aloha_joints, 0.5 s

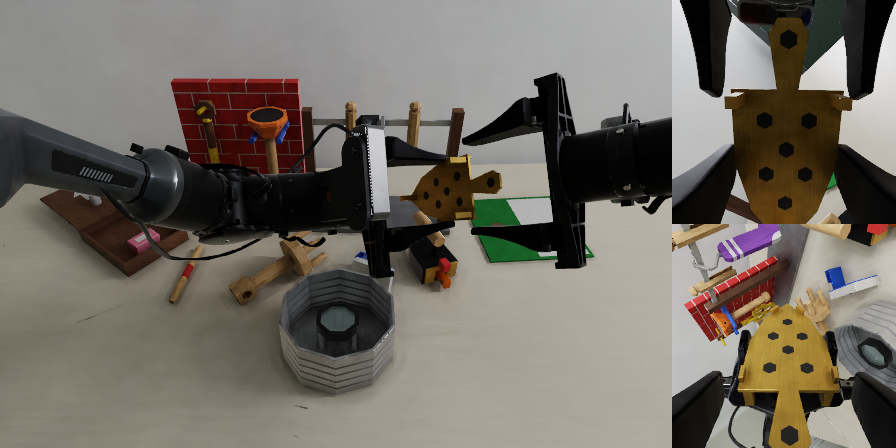R joints -4 94 -49 80 47 4, 373 -160 205, 50 71 -50, -65 -8 -76, 81. L joints -32 130 -81 60 -53 10, 402 -122 176, 25 -96 -13, -65 -7 -76, 62. Camera 5 -20 452, 78 1 -62, 0 -100 -2
[-0.559, 2.261, -1.416, 1.045, -0.929, 0.175, 0.62, -0.065, 1.645, -0.864, 1.402, 0.821, 0.071, 0.81]

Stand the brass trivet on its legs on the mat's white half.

[-0.559, 2.261, -1.416, 1.045, -0.929, 0.175, 0.22, -0.004, 1.703, -0.877, 1.487, 0.765, 0.015, 0.80]
